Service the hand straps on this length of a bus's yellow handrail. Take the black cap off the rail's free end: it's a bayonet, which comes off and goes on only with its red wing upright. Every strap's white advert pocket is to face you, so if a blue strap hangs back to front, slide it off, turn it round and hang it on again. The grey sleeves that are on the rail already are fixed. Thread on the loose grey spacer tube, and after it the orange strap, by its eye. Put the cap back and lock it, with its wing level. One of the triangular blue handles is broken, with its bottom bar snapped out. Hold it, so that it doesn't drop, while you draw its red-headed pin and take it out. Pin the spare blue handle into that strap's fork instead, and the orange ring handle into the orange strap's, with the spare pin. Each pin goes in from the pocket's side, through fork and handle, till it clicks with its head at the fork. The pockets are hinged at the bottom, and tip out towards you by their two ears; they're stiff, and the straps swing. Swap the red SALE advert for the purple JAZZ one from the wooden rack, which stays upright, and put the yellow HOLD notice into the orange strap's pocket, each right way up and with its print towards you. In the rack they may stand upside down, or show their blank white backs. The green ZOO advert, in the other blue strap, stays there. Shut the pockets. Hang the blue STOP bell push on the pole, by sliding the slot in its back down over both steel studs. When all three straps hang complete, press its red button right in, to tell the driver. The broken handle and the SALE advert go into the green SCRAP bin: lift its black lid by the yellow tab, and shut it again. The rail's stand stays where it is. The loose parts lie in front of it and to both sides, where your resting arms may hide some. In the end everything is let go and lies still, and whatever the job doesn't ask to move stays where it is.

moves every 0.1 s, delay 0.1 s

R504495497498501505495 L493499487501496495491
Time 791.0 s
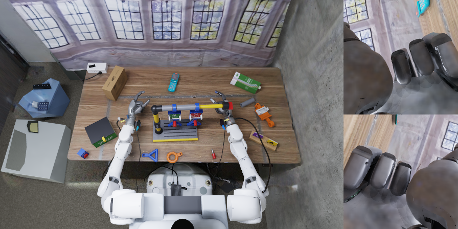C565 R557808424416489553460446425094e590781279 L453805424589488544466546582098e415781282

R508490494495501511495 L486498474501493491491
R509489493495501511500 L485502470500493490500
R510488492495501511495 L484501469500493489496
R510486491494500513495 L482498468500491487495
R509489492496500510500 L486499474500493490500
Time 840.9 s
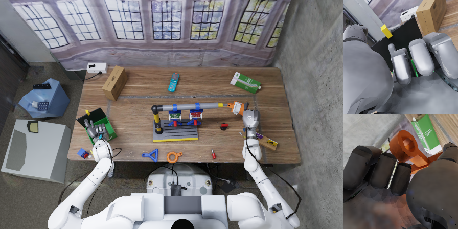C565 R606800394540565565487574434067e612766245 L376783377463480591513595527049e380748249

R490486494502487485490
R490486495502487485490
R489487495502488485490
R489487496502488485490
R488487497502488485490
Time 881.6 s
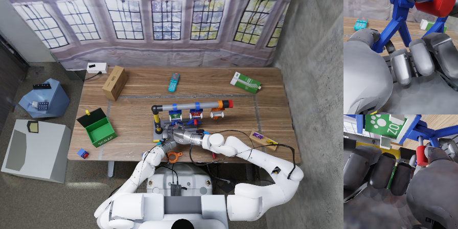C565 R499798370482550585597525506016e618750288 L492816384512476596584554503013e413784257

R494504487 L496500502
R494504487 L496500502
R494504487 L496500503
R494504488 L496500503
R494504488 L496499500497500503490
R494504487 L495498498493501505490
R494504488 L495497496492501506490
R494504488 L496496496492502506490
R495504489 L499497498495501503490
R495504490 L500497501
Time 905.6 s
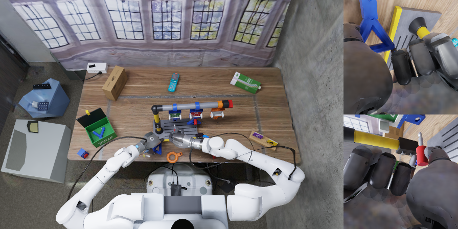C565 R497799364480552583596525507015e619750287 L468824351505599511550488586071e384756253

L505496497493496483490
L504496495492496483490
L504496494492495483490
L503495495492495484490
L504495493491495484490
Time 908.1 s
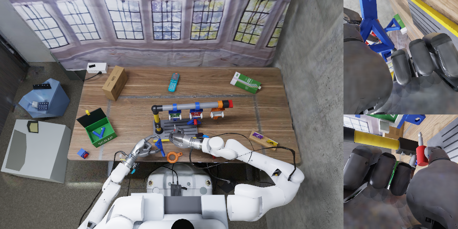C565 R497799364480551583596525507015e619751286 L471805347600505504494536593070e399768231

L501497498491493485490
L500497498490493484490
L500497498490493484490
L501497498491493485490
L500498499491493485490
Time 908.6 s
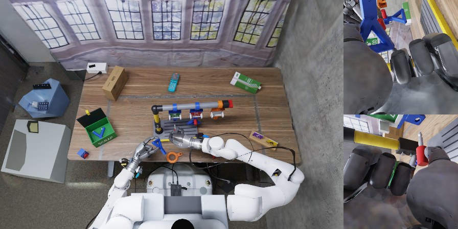C565 R497799364480551583596525507015e619751286 L470803347596480519495553584070e404769225

L499498499491493484490
L499499499491494484490
L499499499490494484490
L499499501490494484490
L500499501491495484490
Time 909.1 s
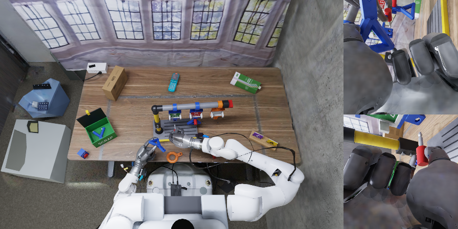C565 R497799364480551583596525507015e619751286 L469802347586461533502567575070e409770220

L500500503491496484490
L501501504491496484490
L502501505491497485490
L502501506492497486490
L502500506494498490490
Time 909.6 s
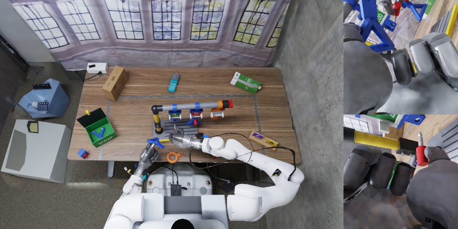C565 R497799364480551583596525507015e619751286 L468803349568445548518576562070e412771218

L502500503497499495490
hold
hold
hold
L502501506496499493490
L503502511492498487490
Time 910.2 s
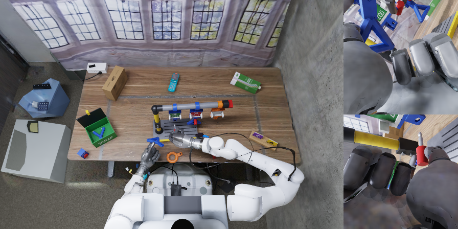C565 R497799364480551583596525507015e619751286 L468803350564443551522578559070e414771218

L505502513490498485490
L505502513490499484490
L505502512490499485490
L504503512489498485490
L504503510489497485490
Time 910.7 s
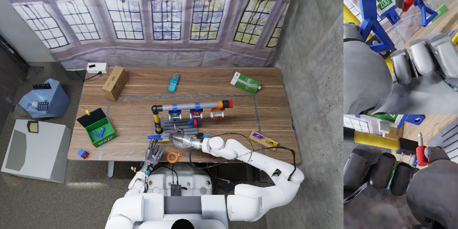C565 R497799364480551583596525507015e619751286 L470806357544439566544579543070e417774219

L504503509490497485490
L505504507490498485490
L505505505489498485490
L506506504489497485490
L507506503490497486490
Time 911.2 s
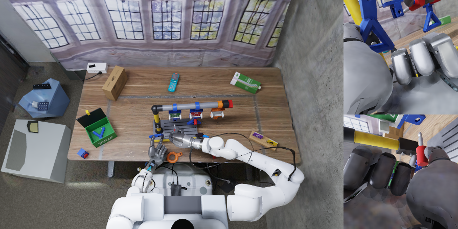C565 R497799364480551583596525507015e619751286 L472809360526445579562573531070e422777220

L510507502490498485490
L512508502489499484490
L516509503489500485490
L519509505490500485490
L525510511492502487490
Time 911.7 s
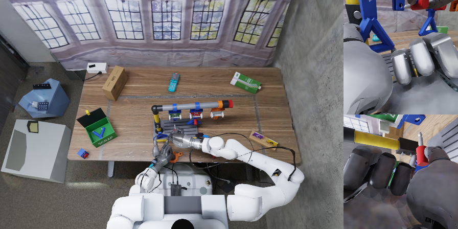C565 R497799364480551583596525507015e619751286 L478814361510457590579558519070e428779220

L529512516494504489490
L523509515497504493490
L521507519500505499490
L522508524502506502490
L523507527503507503490
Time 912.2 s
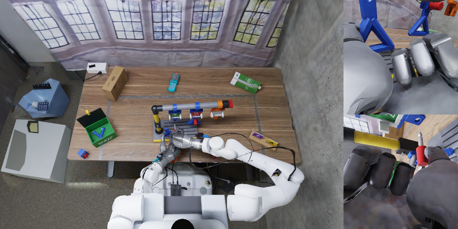C565 R497799364480551583596525507015e619751286 L491819370512462592586550509070e432785231

L515505518502505502490
L510504516503504504490
L510504517503504505490
L509503518503504505490
L507502515503504504490
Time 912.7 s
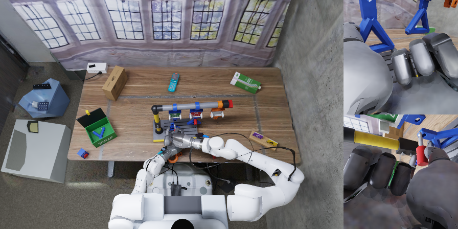C565 R497799364480551583596525507015e619751286 L496821378521459589584554505070e432788242

L505503511503503503490
L504502509502502503490
L505502507502502503490
L503501505
R500500503504501501490 L501502502
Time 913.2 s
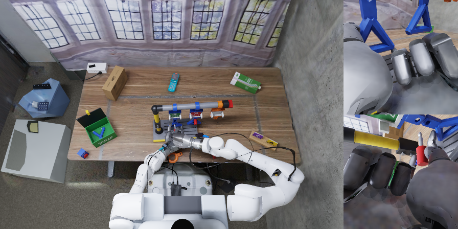C565 R497799364480551583596525507015e619751286 L499821383527457586581558504070e431789249

R501500506507502501490
R501503504506502502490
R500504502503501501490
R500504499
hold
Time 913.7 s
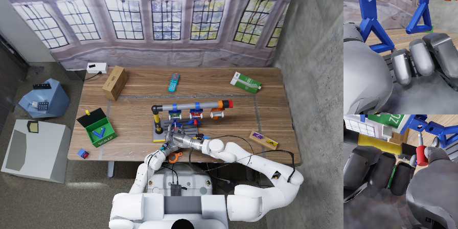C565 R497799366481543588596526508015e619753284 L499822383527457586581558504070e431790250

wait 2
R500500502500501500490 L500497500
R501499504500502500490 L500495501
R501499503 L500496501
R501500502
L499497500
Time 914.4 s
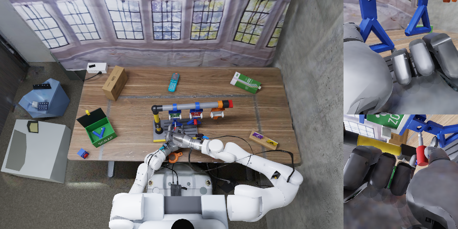C565 R498799367483544588596526506015e618753284 L500820383527456586581558504070e431790249

L499494500
L499492500
L499492500
L499494500
L499494500
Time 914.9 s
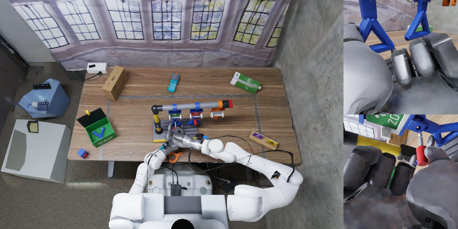C565 R498799367483544588596526506015e618753284 L500818383528456586581558504070e431789249

L499493500
L499492500
L499492500
L499494500
L499496500
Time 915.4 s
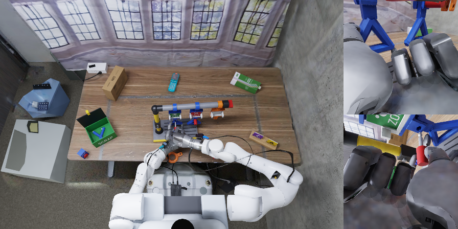C565 R498799367483544588596526506015e618753284 L500814383528456586581559504070e431789248

hold
hold
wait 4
R499500503 L499501500
R499500506
R499500505 L500502500
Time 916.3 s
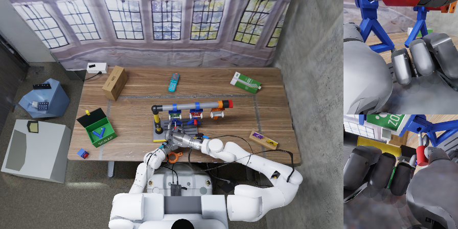C565 R498799368483544588596526506015e618753285 L499814383527456586581558504070e431789248

hold
hold
R499500502
R499500505
R500500507
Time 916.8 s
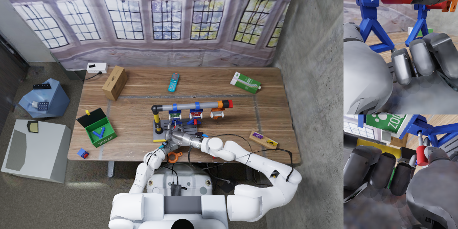C565 R497799370483544588596526506015e617754286 L499814383527457586581558504070e431789248

R500500508
R499499508
R499499508
R500499506
R500500503
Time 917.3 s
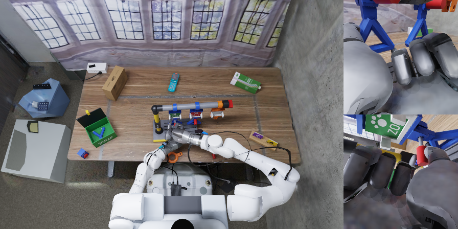C565 R497799374483544588596526506015e616754287 L499814383527457586581558504070e431789248

hold
hold
hold
R500500502
R500500506
R500499509
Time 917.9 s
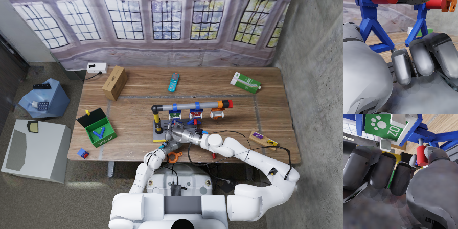C565 R497799375483544588596526506015e616755288 L499814383527457586581558504070e431789248

R500499509
R499499509
R499499509
R500499509
R500499509
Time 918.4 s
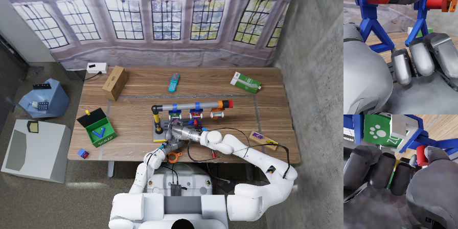C565 R497799379482544588596526506015e614755290 L499814383527456586581558504070e431789248

R501499510
R502499511501502500490
R504498509502502500490
R506497511503501500490 L503500498
R508497513 L503500498
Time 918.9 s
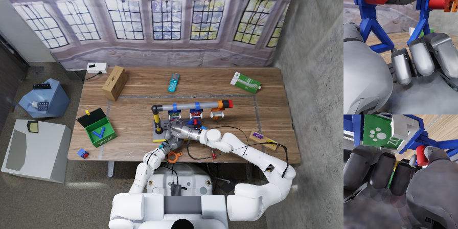C565 R496799380481543588596527508015e613756291 L498814384526456586581558505070e431789248

R508497513 L503500498
R508497513 L504500497
R508497512502502499490 L504501497
R508497512502502499490 L504501497
R509497512502503499490 L504501497
